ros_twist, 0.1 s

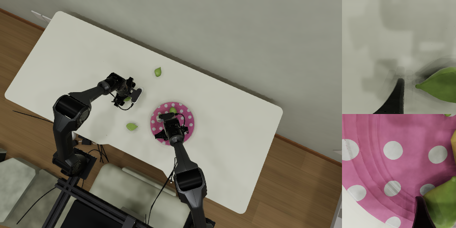R 307 -14 24, -10 -4 -99, 66 -75 -3, 35. L 385 291 26, -1 1 -100, -100 0 1, 80. Camera 234 -54 1097, 16 8 -98, 46 -89 0

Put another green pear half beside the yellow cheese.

right_twist: {linear: {x: -0.019, y: -0.009, z: -0.002}, angular: {x: -0.05, y: 0.06, z: -0.04}}
right_gripper: {position: 0.029}
left_twist: {linear: {x: -0.002, y: 0.001, z: -0.011}, angular: {x: 0.00, y: 0.00, z: 0.00}}
left_gripper: {position: 0.080}
